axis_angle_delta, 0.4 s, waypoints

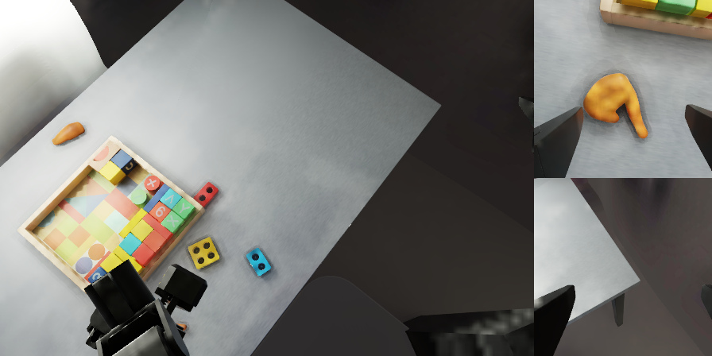R 356 -253 285, 76 -2 -65, -1 -100 2, 86. L 281 352 63, 21 20 -96, 67 -74 0, 73. Camera 222 191 733, 32 -12 -94, -34 -94 0

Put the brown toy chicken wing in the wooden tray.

right position: 0.0 0.0 0.0
left position: -2.1 0.0 -0.9; rotation: 0.05 -0.10 0.99 3.5; gripper: 7.2
